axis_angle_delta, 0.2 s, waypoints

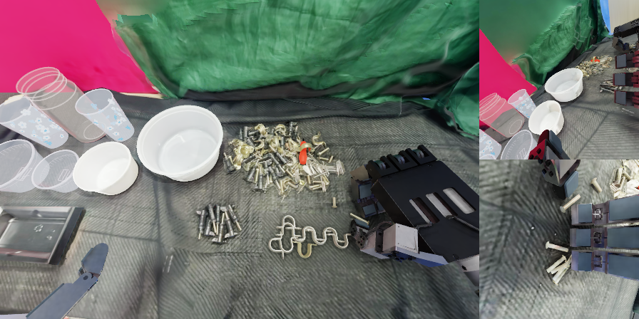R 506 -83 7, -7 -3 -100, -92 39 6, 16, tips -110 -70 127, -92 -89 121, -68 -108 121, -46 -126 114. L 423 442 169, 94 -1 -35, 0 -100 1, 114, tips -111 41 144, -161 174 130, -136 197 130, -110 216 121. Camera 401 138 418, 49 6 -87, 3 -100 -5

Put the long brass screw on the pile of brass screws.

right position: 0.0 0.0 -0.4; rotation: -0.99 -0.01 0.15 0.1; index: -0.1 -0.1 0.0; middle: -0.1 -0.1 0.1; ring: -0.1 -0.2 0.1
left position: 0.0 0.0 0.0; rotation: -0.28 0.91 -0.32 0.1; thumb: 0.0 0.0 0.0; index: 0.0 0.0 0.0; middle: 0.0 0.0 0.0
